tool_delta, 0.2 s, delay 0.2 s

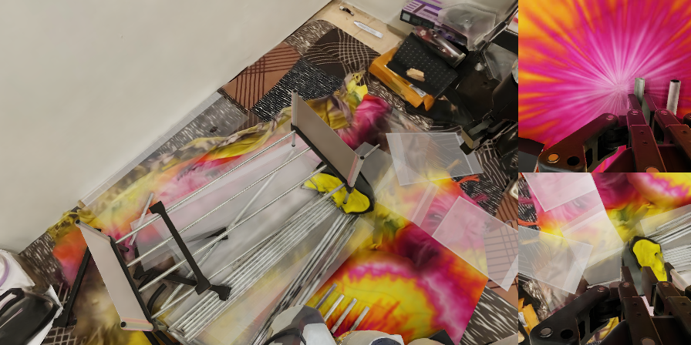R 382 509 305, 1 100 -1, -90 1 -43, 16. L 182 876 -35, 0 100 0, -74 0 67, 8. Camera 890, 0 90 44, 100 0 0

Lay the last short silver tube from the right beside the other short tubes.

R500500500500500500501 L502501499500500500512
